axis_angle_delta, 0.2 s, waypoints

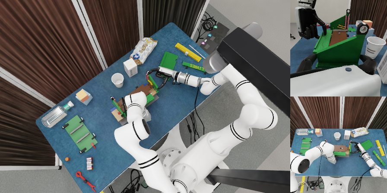R 472 -133 123, 1 98 -22, 100 -1 1, 94, tips -7 47 130, -8 156 136, -15 88 81, -33 87 76, -52 92 73. L 415 44 93, 79 -21 -57, -57 8 -82, 6, tips -7 85 133, -5 117 141, 6 89 89, 23 90 84, 42 97 82. Camera 139 207 1201, 26 -21 -94, -64 -77 0

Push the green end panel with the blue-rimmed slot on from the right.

right position: 0.0 0.5 0.1; rotation: 0.80 0.11 0.59 0.2; gripper: 4.9; thumb: 0.0 0.0 0.0; index: 0.0 0.0 0.0
left position: 0.0 0.0 0.0; gripper: 0.0; index: 0.0 -0.1 0.0; middle: 0.0 0.0 0.0; little: 0.0 0.0 0.0
